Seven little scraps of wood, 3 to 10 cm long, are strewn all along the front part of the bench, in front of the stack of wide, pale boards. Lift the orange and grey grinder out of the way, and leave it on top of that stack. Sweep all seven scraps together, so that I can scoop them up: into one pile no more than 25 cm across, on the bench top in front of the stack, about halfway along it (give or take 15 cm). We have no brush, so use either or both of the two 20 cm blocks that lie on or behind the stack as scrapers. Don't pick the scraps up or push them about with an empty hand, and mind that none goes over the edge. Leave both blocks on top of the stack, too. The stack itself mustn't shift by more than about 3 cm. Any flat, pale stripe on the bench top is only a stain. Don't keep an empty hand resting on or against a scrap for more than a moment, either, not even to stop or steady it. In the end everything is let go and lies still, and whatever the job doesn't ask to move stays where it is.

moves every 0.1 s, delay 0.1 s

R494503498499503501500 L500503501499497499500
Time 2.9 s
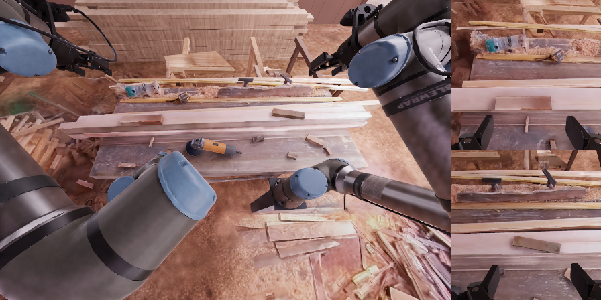C562 R593586381495589546600501507087 L389584370497587548600501505087

R489506497499505501500 L500505501499494498500
R473513492497512503500 L501513504497487496500
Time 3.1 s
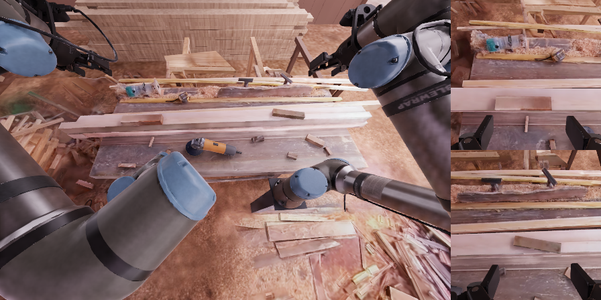C562 R592586381496589546600502505087 L389584370496588548600500507087

R462519489496517504500 L501518505495481495500
R446526484494524506500 L502526507493473493500
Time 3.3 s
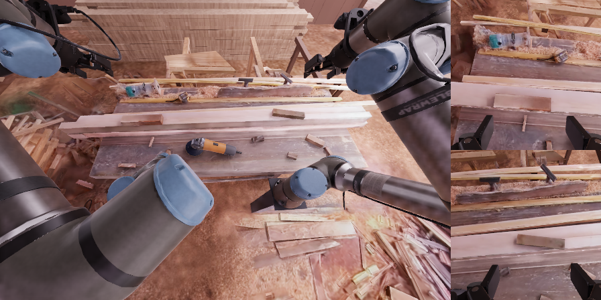C562 R587589379498590544600504497087 L389586371495589546599498516087

R440530482494528506500 L502530508492468492500
R434532480494530506500 L503533509492465490500
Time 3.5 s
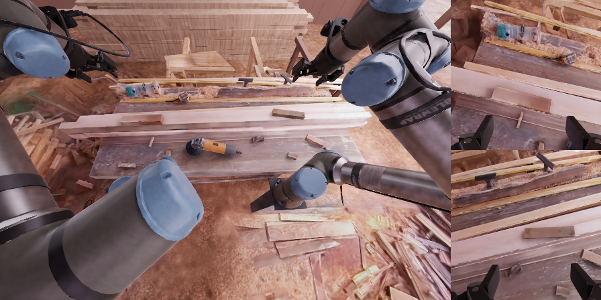C562 R574595375502592540597508476087 L389593373490592539592493539087

R434532480494530506500 L503533509492465490500
R433533480493530507500 L502533508492465490494
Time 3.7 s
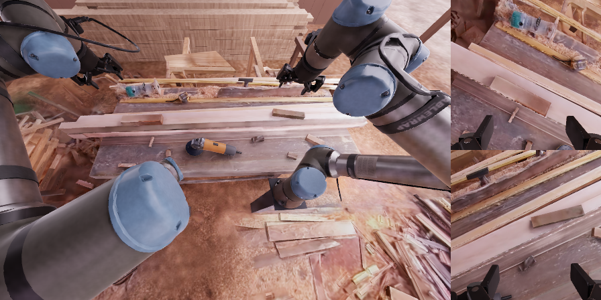C562 R562601371506593536590510458087 L390598374488594532580490559087

R434533480493530507500 L502534509491465491494
R433533480493530507500 L503533509491465491492
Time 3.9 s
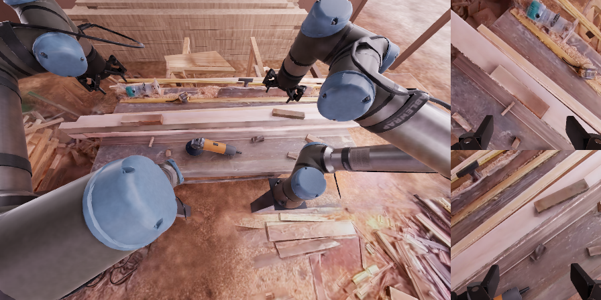C562 R550607368508595530580512441087 L390605376488596524564489576082

R433533480493530506500 L503532509491465491500
R433533480493530507500 L503532509492465490500
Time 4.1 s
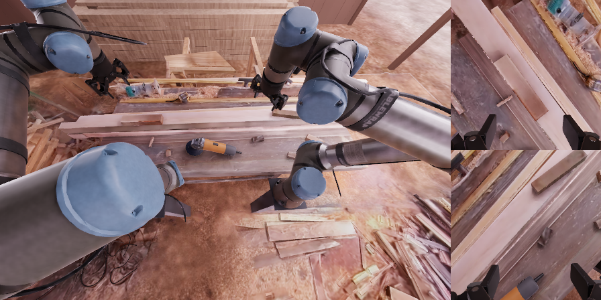C562 R537613364509597524566512426087 L391611377489598516545491589080

R433532480493530507500 L503534509492465490500
R433531481493530507500 L504544509492467491500
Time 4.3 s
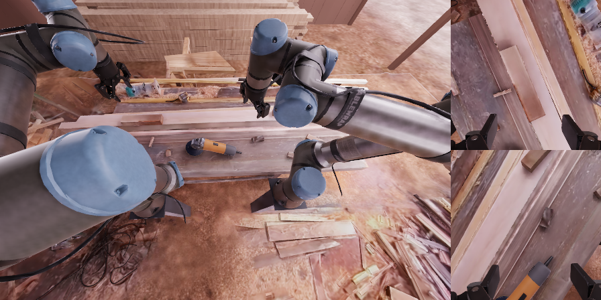C562 R528618361509598519555511417087 L391615379492599510529492595080

R432532480493530507500 L504555508492469492500
R432532480493530507500 L503557505495479494500
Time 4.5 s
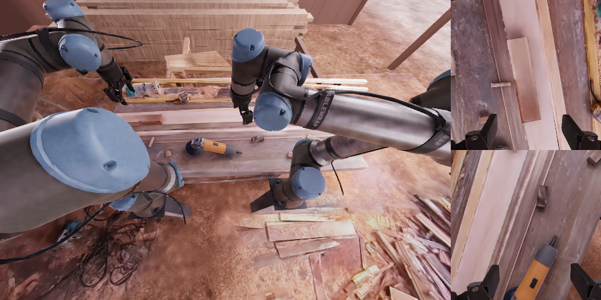C562 R513625356508599512532509406087 L392626381497600503503497600080

R433532480493530507500 L501552503497488496500
R439540483494527506500 L500536501499496499500
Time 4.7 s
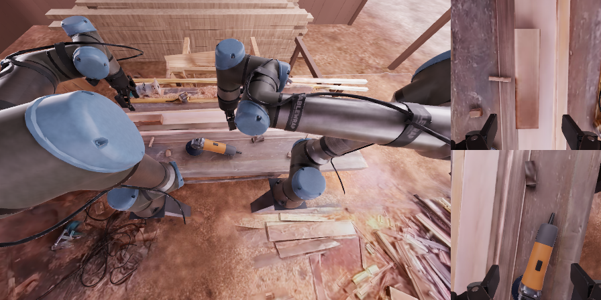C562 R501631353505600506513505401087 L392636381500600501494499600080

R445548484495524506500 L500525500
R464554489497516504500 L500511499
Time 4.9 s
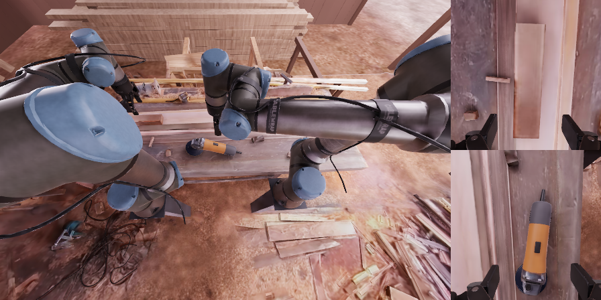C562 R490639350502600502497502400087 L392641381500600500493500600080

R479553493498509502500 L500505500
R494540498499503500500
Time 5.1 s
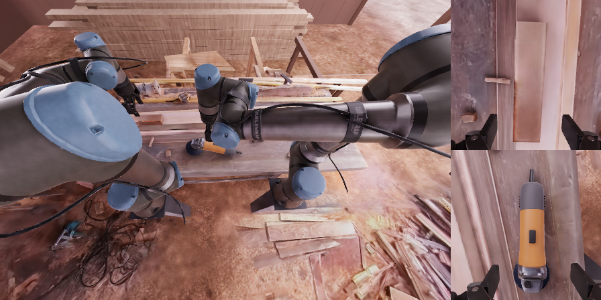C562 R486649348500600501490501401087 L392642381500600500493500600080

R497527499
R500511500
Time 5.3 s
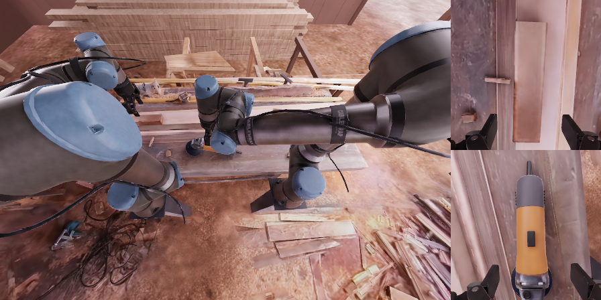C562 R485654348500600500489500401087 L392642381500600500493500600080

R500506500
hold
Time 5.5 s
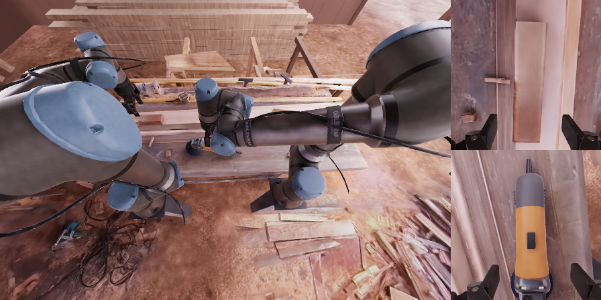C562 R485656348500600500489500401087 L392642381500600500493500600080

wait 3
R500507500 L498506500
R500513501 L496513499500501500500
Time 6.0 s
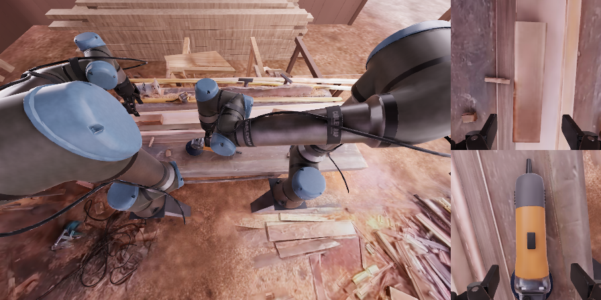C562 R485656348500600500489500401087 L392642381500600500493500600080

R500527501 L491527499
R499536501 L487536499500502500500
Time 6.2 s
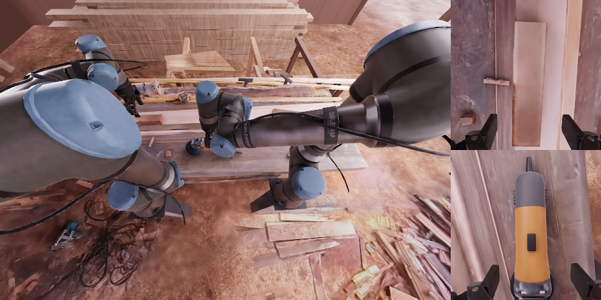C562 R485660348500600500489500401087 L391646381500600500494500600080

R500539500 L486538499
R500534500 L488533498
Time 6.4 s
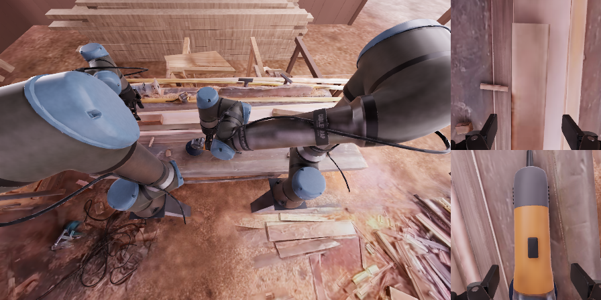C562 R485666348500600500489500401087 L389652381500600500494500600080

R500526500 L493525499
R500520500 L497520499
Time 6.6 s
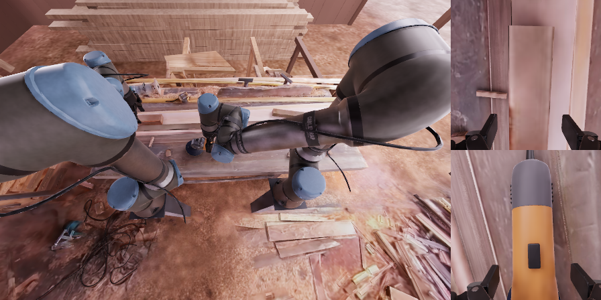C562 R485672348500600500489500401087 L387657381500600500495500600080

R500510500500499500460 L500511500500500500460
R500504500500500500460 L500505499500500500460
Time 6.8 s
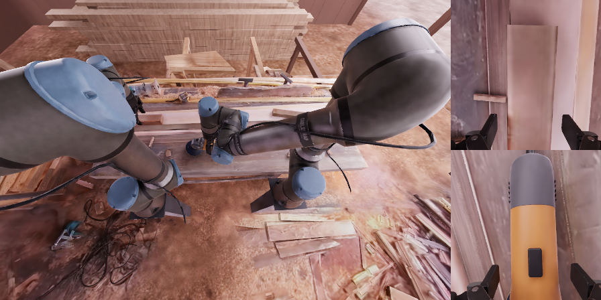C562 R485676348500600500489500401087 L386661381500600500495500600080

R500500500500500500460 L500501499500500500460
R500500500500500500460 L500501499500500500460
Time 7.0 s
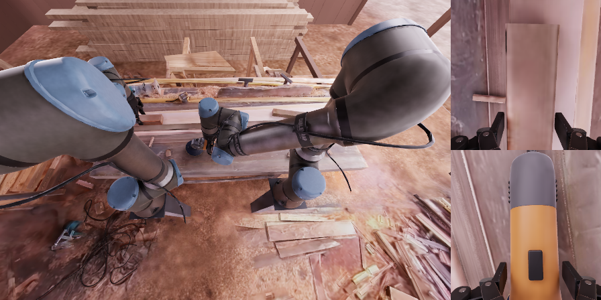C562 R485676348500600500489500401061 L386661381500600500495500600053

R500500500500500500460 L500501499500500500460
R500500500500500500460 L500501499500500500460
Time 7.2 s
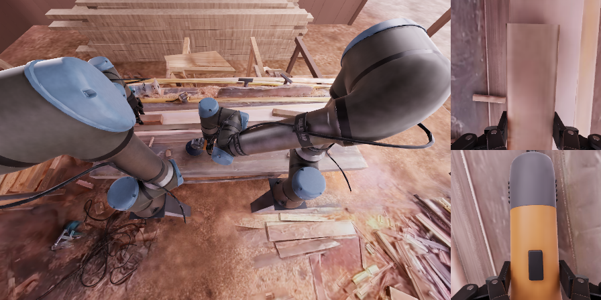C562 R485676348500600500489500401061 L386661381500600500495500600053

R500500500500500500460 L500494499500500499460
L499487499
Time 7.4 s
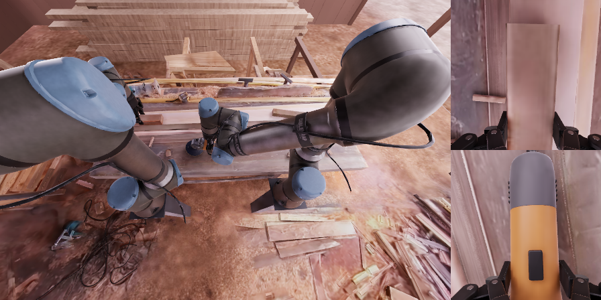C562 R485676348500600500489500401061 L386661381500600500495500600053

R500494502 L489475490500509500490
R500488503 L478469481500517501490
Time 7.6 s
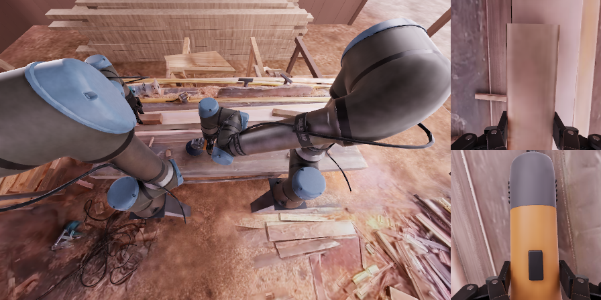C562 R485676348500600500489500401061 L386657380501600500497500600053

R500470509500498500490 L462477467500529501490
R499455514500496501490 L453490460500536500490
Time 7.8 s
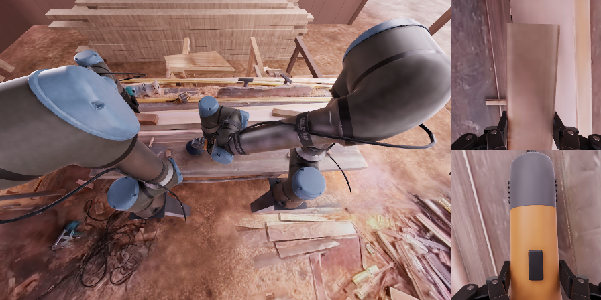C562 R486672349501600500490500401061 L380652375500600500513500599053

R501438521500493501490 L448500453500541500490
R503431523500492501490 L448500453500541500490
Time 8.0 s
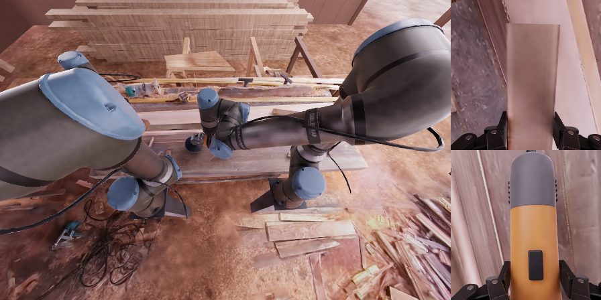C562 R486665351501600500492500400061 L372652369500600500532500595053

R503436538501492501490 L448500453500540500490
R503447551501492501490 L448500453500540500490
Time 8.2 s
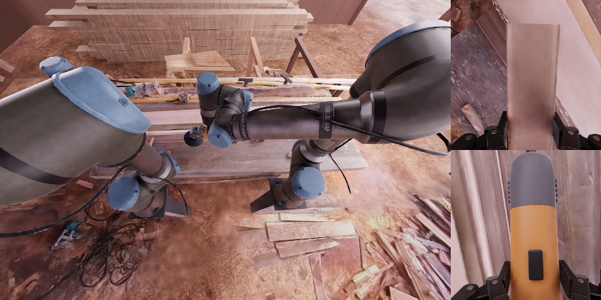C562 R487650357501600499499499400061 L361651358500600500561500579053

R503468566501494501490 L448502453500540500490
R501479571500495501490 L448503453500541500490
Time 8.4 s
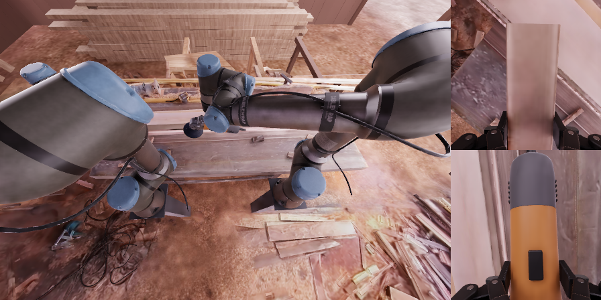C562 R487644366501600500502500400061 L353652351500600500575500566053

R501497564 L455524460500535500490
R500504553500498501490 L463543467500529500490
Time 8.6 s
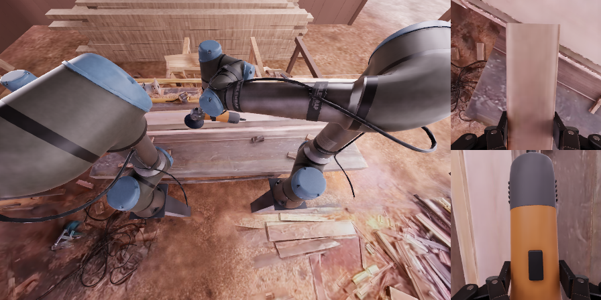C562 R488642382501600500505500400061 L342653341499600500592500540053

R500513528 L481558482500515499490
R498513514 L492557492500507500490
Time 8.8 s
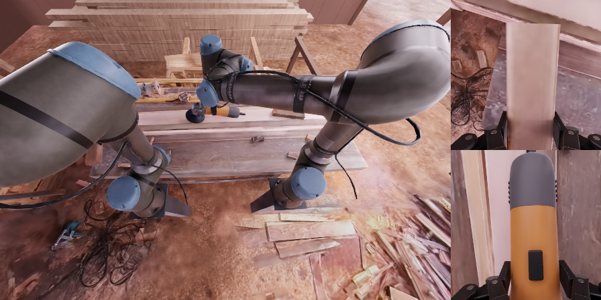C562 R488644389500600500506500400061 L337664336500600500596500527053

R498508502 L501544500
R499503501 L501529500
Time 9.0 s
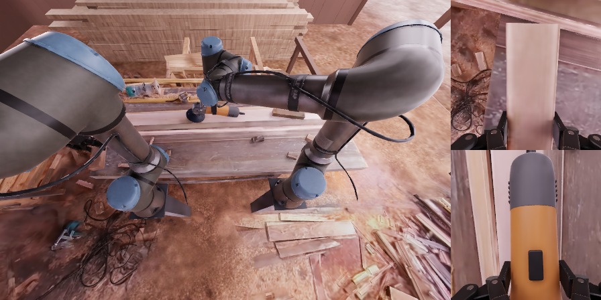C562 R488647389500600499506499400061 L337674336500600500596500527053

R499498501 L500512500
R499498501 L501505499
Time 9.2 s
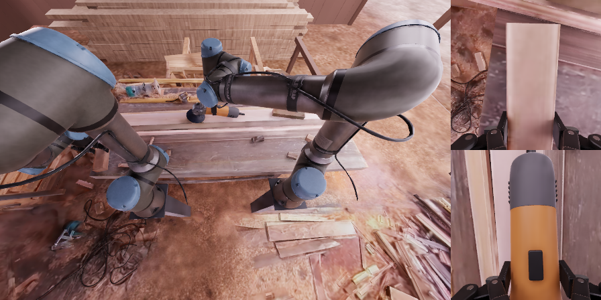C562 R488647389500600499506499400061 L337677337500600500596500527053

R499497501
R499497501
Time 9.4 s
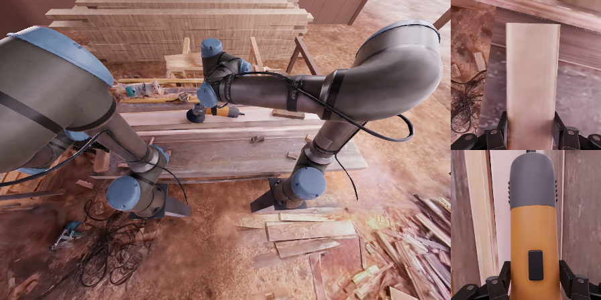C562 R488647389500600500506500400061 L337677336500600500596500527053

R499498501
R499498501
R499498501
hold
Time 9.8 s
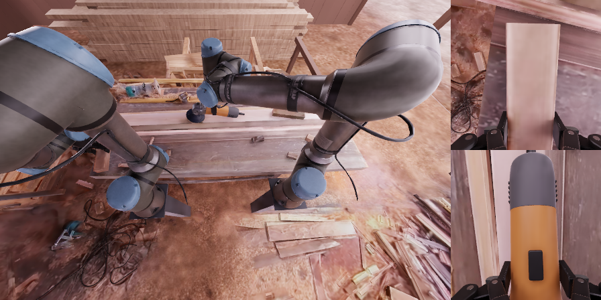C562 R488647389500600500506500400061 L337677336500600500596500527053

hold
hold
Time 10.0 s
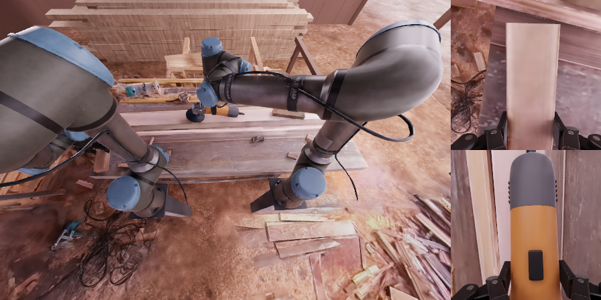C562 R487646389500600500506500400061 L337677336500600500596500527053

hold
R501504500 L500507500
R500509500 L500513500
R500512500 L500519500
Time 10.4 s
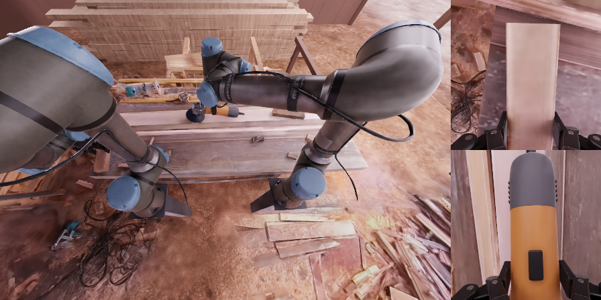C562 R488647389500600500506500400061 L337679336500600500596500527053

R500513500 L501520500
R501510499 L512515501500499499490
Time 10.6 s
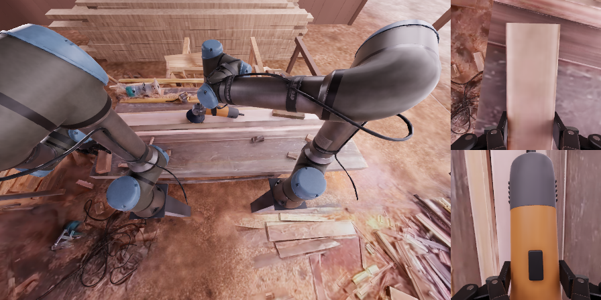C562 R487649389499600500506500400061 L337681336500600500596500527053

R501510499 L523509502500498499490
R500506499500500499526 L538502504500497500490
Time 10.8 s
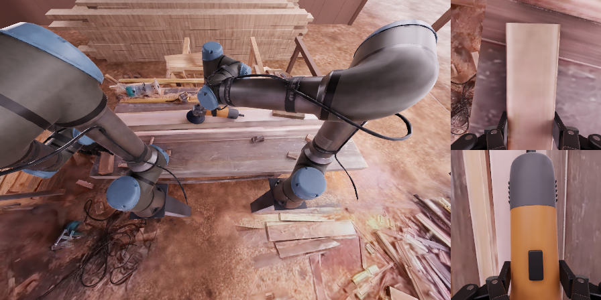C562 R488650389500600500506500400061 L339684336500600500596500527053

R500504500500500499526 L545501504500497500490
R500502500500500500526 L550499504500497500490
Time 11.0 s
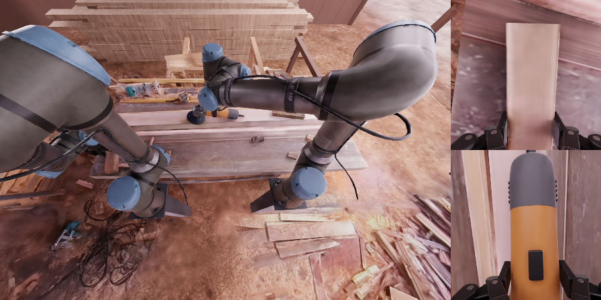C562 R487651389500600500506500400067 L349684337500600500596500530053

R501503499499500500520 L552500504500497500490
R501496499499500500508 L553500504
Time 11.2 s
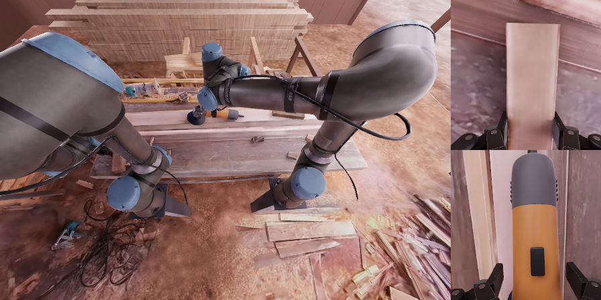C562 R487650390499600500506500400087 L358684338500600500595500531053

R501490499 L553500504
R501470500 L552500503500499500490
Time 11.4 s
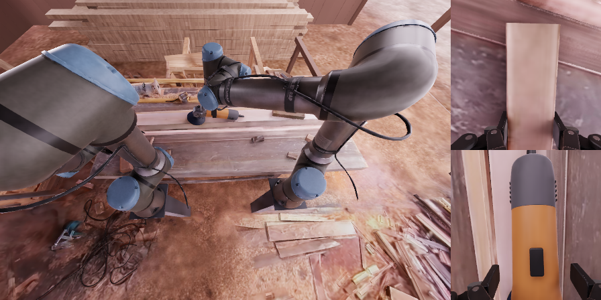C562 R487649389500600500506500400087 L368684339500600500595500532053

R503455500 L553500503
R525450502500501500500 L553500503
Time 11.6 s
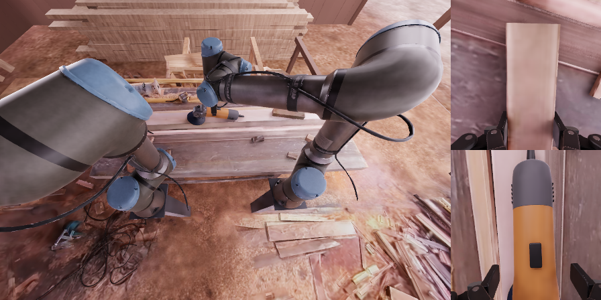C562 R488641389500600500506500400087 L377684340500600500594500533053

R546458504500502500500 L553500503
R567478506500504500493 L553500503
